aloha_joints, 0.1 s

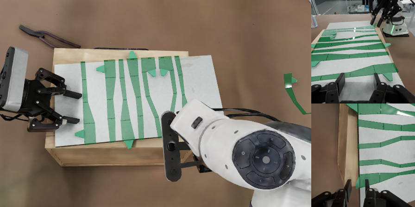R joints 40 -27 30 -155 -9 140 -21, 205 -154 236, 37 4 -93, 92 11 37, 29. L joints -54 -13 8 -157 -106 142 139, 268 111 229, -2 -86 -50, -100 2 0, 57. Camera 0 1 917, 38 -10 -92, -2 -100 10
[-0.937, -0.234, 0.144, -2.739, -1.845, 2.471, 2.429, 0.65, 0.697, -0.478, 0.522, -2.704, -0.157, 2.445, -0.372, 0.34]

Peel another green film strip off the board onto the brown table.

[-0.936, -0.224, 0.141, -2.749, -1.845, 2.488, 2.441, 0.64, 0.694, -0.482, 0.529, -2.707, -0.164, 2.453, -0.362, 0.00]
